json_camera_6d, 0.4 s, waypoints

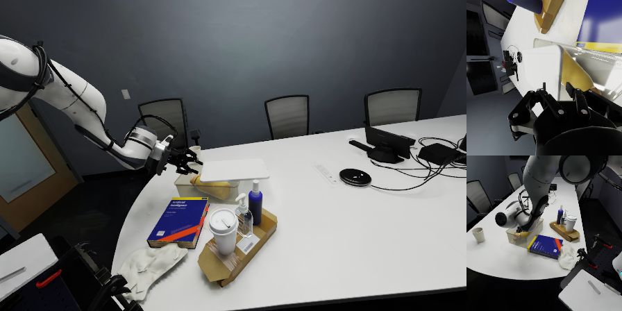R -173 63 867, 88 42 24, -48 80 36, 55. Camera 590, -11 -88 -46
{"arm": {"position": [-0.173, 0.063, 0.867], "rotation": [0.043, 0.436, -0.899, -0.481, 0.797, 0.364], "gripper": 0.055}}

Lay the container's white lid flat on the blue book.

{"arm": {"position": [-0.142, 0.077, 0.880], "rotation": [0.046, 0.448, -0.893, -0.480, 0.794, 0.374], "gripper": 0.055}}
